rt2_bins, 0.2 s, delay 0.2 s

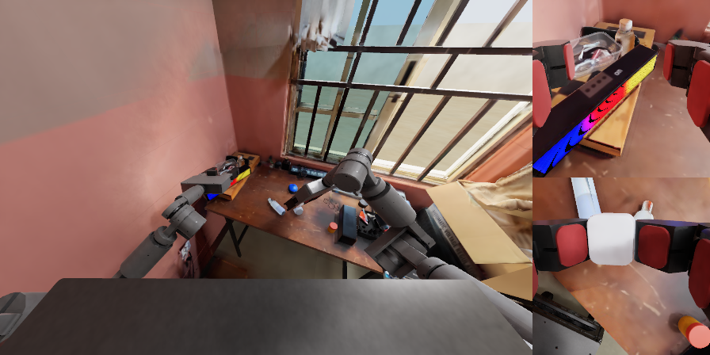R 630 -173 147, 37 17 -91, 42 -91 0, 6. L 795 238 235, 90 -9 -43, -10 -100 1, 106. Base. Head 0 43. Camera 134 -1 796, 73 0 -68, 0 -100 0

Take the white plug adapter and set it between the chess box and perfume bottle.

0 128 128 128 128 128 128 255 128 128 128 128 128 128 0 136 126 126 128 128
